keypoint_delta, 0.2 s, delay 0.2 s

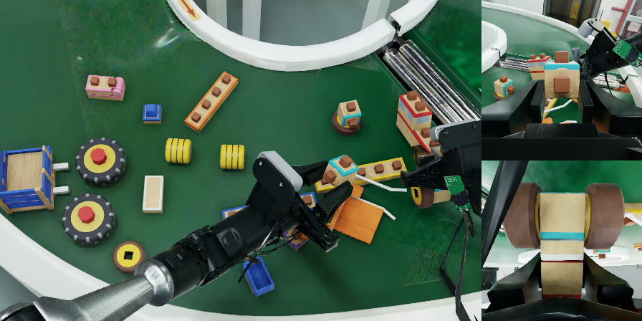R 311 941 472, -19 64 75, -97 -2 -23, 31. L 138 837 373, 81 18 56, 59 -18 -79, 31. Camera 1019, 0 90 43, 100 0 0

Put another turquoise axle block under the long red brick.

R505493503477492498538494514 L500500500482506524518495476
